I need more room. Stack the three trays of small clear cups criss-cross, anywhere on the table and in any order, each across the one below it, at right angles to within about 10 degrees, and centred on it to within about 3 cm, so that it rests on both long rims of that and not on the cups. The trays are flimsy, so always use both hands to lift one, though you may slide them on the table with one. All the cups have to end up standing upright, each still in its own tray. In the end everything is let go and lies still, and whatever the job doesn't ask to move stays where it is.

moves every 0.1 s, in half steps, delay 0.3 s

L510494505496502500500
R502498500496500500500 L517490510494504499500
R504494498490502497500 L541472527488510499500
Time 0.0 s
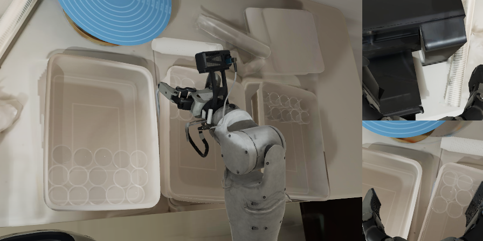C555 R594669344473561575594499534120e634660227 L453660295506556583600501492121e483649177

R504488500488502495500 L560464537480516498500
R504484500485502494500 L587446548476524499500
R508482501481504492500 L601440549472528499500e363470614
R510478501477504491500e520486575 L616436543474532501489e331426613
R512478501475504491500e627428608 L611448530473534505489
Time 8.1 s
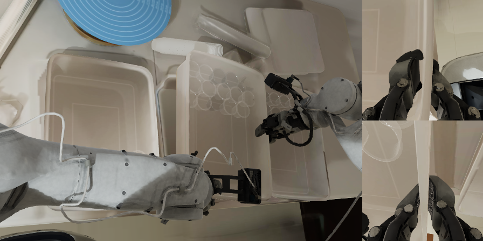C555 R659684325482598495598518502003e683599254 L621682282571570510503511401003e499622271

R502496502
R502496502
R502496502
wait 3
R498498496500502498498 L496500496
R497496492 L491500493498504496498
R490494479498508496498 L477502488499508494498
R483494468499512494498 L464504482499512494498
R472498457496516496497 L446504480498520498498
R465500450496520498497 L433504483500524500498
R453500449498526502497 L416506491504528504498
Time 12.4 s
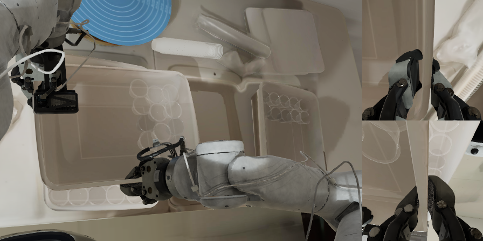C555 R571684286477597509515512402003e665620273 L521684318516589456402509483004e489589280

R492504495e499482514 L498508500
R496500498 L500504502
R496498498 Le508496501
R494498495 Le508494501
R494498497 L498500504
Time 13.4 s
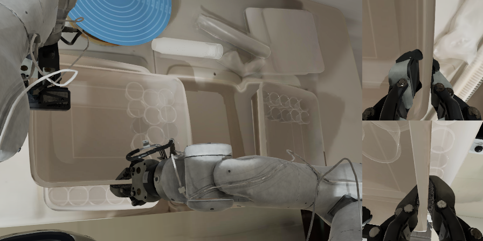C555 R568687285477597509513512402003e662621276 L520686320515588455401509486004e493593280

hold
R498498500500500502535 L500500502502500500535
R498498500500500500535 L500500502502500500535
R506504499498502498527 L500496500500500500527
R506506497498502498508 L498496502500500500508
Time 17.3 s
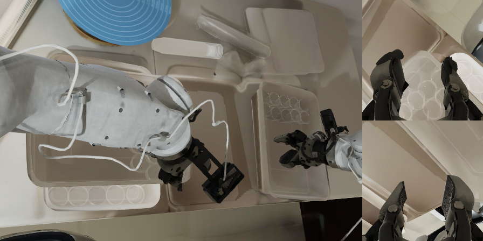C555 R676682318483595528566532432051e687581233 L599669288567572479441535427049e489588281

R606512525501464472500 L555518474489464493500e521566488
R600510525501464472500 L551520473489464493500e524572484
R594508528503462472500 L549524477489464493500
R590508528505462470500 L549528475489464493500
R580506527507466473500 L543534478489468493500
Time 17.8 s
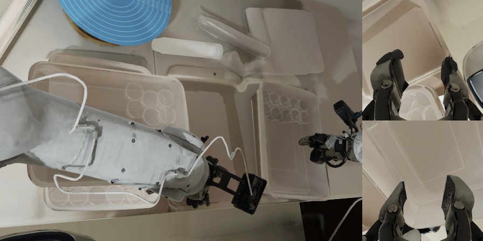C555 R708686324499597524592510462051e686589241 L616672283575566502475532409049e495601279

R572504526507468475500 L536538480488474495500
R556502520506474479500 L528534483492480497500
R544502517506480483500 L526530485494484497500e523552472
R527502511503486488500 L517522488494490499500e513546475
R517504506503492494500 L513516489494492499500
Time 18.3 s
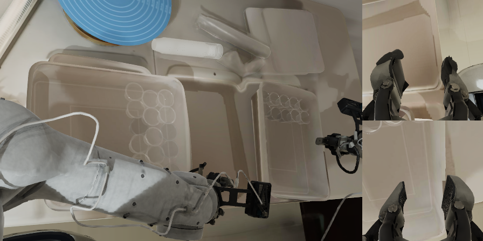C555 R728687330514594531599487494051e685596247 L626679280576562519504525403049e503614274

R508502505 L509504495
R504502500 L504502496
hold
hold
hold
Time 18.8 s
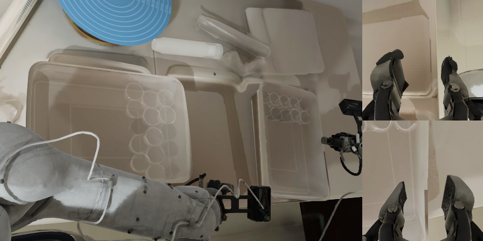C555 R733688332518592535598480503051e684598248 L630683279575562523511522403049e506621271

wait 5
R504510498
R506520499
R510544499
R514562501
R512566501
R512558501
R508538501498502500472
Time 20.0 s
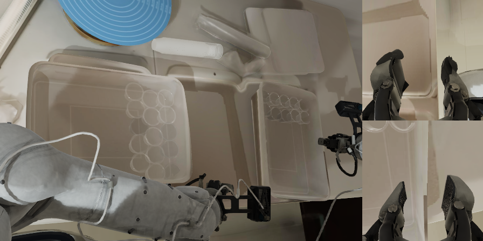C555 R735693332517592536598480503051e683601251 L630683278575562523511522403049e507621270

R506522503500502500472
R498508504500500502482
R492502499
R478498500495500508500
R466500496493500511500
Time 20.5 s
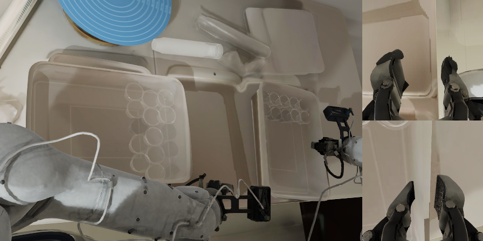C555 R737704333517592535598480503026e679610258 L630683278575562523511522403049e507621270

R452498501492500515495
R438500499492500519495
R424498500489498523493
R416498497487496525500
R410496498487496527495
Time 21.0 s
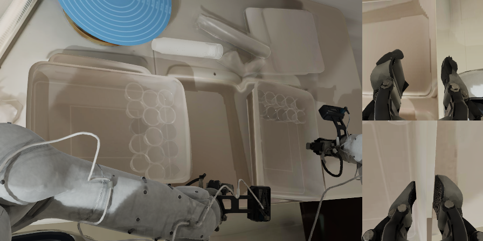C555 R729705331510595529599489503022e679610258 L630683278575562523511522403049e507621270

R408496496487496525500
R406496498488496523495
R404498498488496523500e500508496
R404498496490494519500e501508492
R400500495492494519500
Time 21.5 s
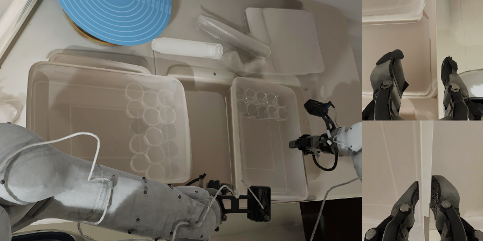C555 R708705329489598516599511505015e679608258 L630683278575562523511522403049e507621270

R402500492492494515500
R411498490493496511500
R418498491495496508500
R428500492
R442500494
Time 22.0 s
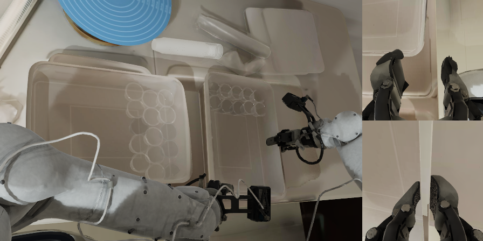C555 R685705328474596507596526507012e680609256 L630683278575562523511522403049e507621270

R452500493500496502500
R468498495
R478498496
R490500497
R494500499
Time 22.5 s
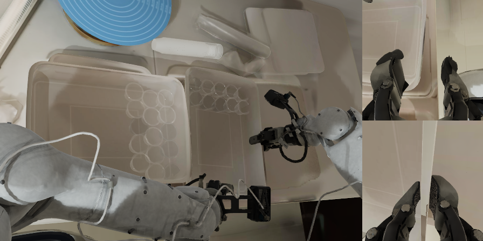C555 R670705326471596505596528508012e681607254 L630683278575562523511522403049e507621270

hold
hold
R500500504 L498508504500502500500
R501500508500504500500 L497516508500504500500
R504498515500506500500 L500538518500506500500
R506498517500508500500 L503556526500506500500
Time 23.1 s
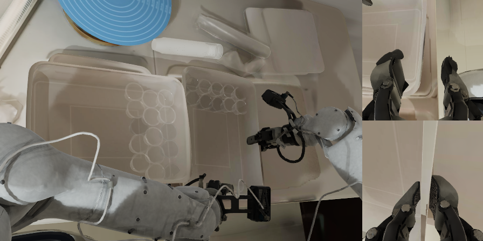C555 R669705326471596505596528509012e681607254 L630683278575562523511522403049e507622270

R504498515502506500500 L509566525e517538472
R501498510 L516568520e526544465
R501498508 L517558512496500500500
R501498506 L515546510
L509532507
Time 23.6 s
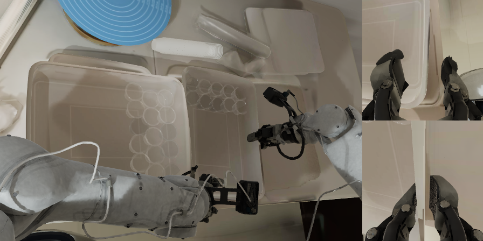C555 R670705328472596506596528505012e680608255 L631694283576562520506523403049e509625267

L506522503e510520481
R500498502500502500488 L504510502500500500460e501516486
R500498502500502500488 L500504502498498500460
R500498502500500500495 L498502504500500500464
L496502502500500500484
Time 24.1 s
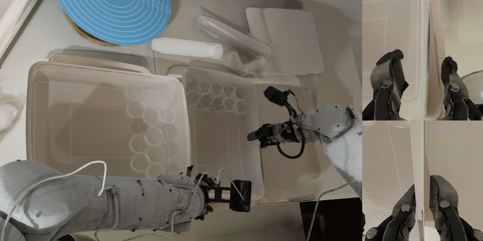C555 R670705329471596507596528504008e680608255 L634702285576562518505522403043e515630262

R500498504 L496504498
R500498504 L496504498
L498504498
L498504498
L498504498
L498504498
L498504498
L498504498
L498504498
L498504498
L498504498
L498504498
L498504498
L498504498
L498504498
L498504498
L498504498
R500494502 L498498498
R500488502 L498492498
R500470502 L498474496
R502456502 L502460496
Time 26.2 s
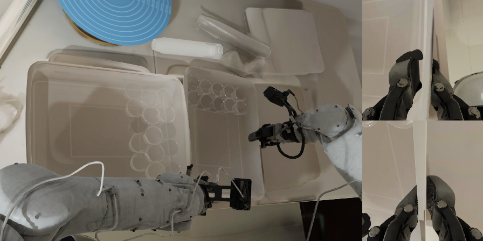C555 R670705329472596506596528504003e680608255 L635702285576562519506522403003e515631261

R503438506 L504442498e481498508
R503426506 L504430500e479498508
R504412504 L504414496
R502406504 L504408498
R501402508 L504406500
